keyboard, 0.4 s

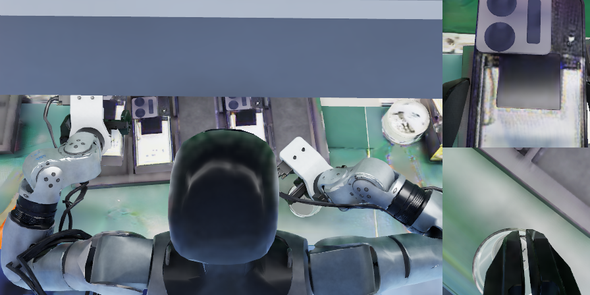R 144 967 285, -28 90 33, 75 -1 67, 3. L -207 882 384, 1 67 74, 100 0 -2, 77. Camera 1044, 0 94 34, 100 0 0

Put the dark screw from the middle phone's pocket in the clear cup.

R> d4 r1 s10 k1 q2 l1 x3 L> x10
